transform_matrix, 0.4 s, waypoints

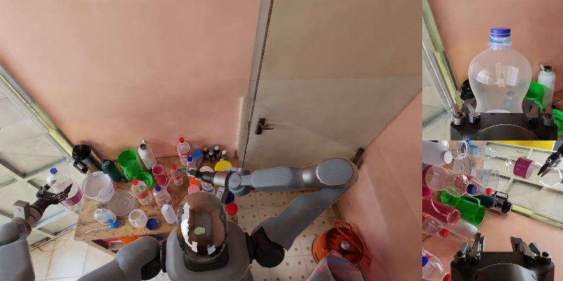R 362 87 405, 45 82 -36, -11 45 89, 44. L 364 627 392, 87 -19 -45, -28 -95 -15, 75. Camera -157 -23 1407, 56 -3 -83, -9 -100 -2
right matrix: -0.885 -0.110 0.453 0.362 0.362 0.451 0.816 0.087 -0.295 0.885 -0.359 0.405; gripper: 0.044
left matrix: 0.401 -0.280 0.872 0.364 -0.255 -0.949 -0.187 0.627 0.880 -0.147 -0.452 0.392; gripper: 0.075

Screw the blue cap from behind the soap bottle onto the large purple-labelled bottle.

right matrix: -0.857 -0.280 0.433 0.366 0.255 0.500 0.828 0.049 -0.449 0.819 -0.357 0.407; gripper: 0.045
left matrix: 0.373 -0.060 0.926 0.348 -0.043 -0.998 -0.047 0.682 0.927 -0.022 -0.375 0.374; gripper: 0.053
